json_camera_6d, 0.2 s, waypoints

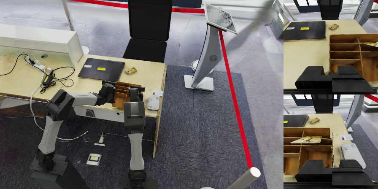R -21 68 1322, 18 -19 97, 98 16 -15, 12. L -205 35 1349, 18 -19 96, 97 18 -15, 9. Camera 1087, 0 -66 -75
{"right": {"position": [-0.021, 0.068, 1.322], "rotation": [0.123, -0.970, -0.209, 0.976, 0.156, -0.151], "gripper": 0.012}, "left": {"position": [-0.205, 0.035, 1.349], "rotation": [0.141, -0.965, -0.219, 0.973, 0.177, -0.151], "gripper": 0.009}}

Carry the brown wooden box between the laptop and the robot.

{"right": {"position": [-0.021, 0.068, 1.322], "rotation": [0.123, -0.970, -0.209, 0.976, 0.156, -0.151], "gripper": 0.012}, "left": {"position": [-0.205, 0.035, 1.349], "rotation": [0.141, -0.965, -0.219, 0.973, 0.177, -0.151], "gripper": 0.011}}
